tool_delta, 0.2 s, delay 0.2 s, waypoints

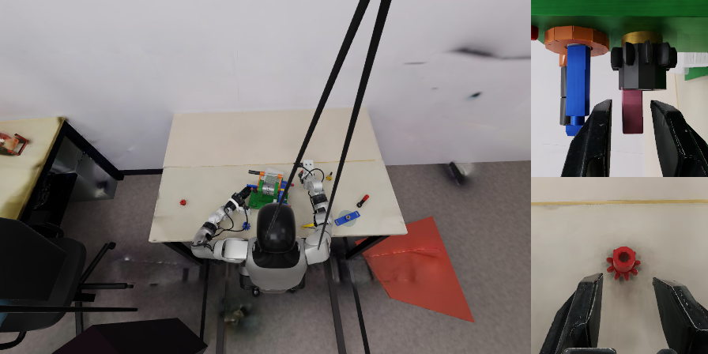R 189 1066 618, -3 70 71, 100 0 4, 33. L -88 1019 507, 68 1 73, 0 100 -1, 24. Camera 1119, -1 87 49, 100 1 0

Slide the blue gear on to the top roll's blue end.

R499500499500500500499 L499500472500500501502
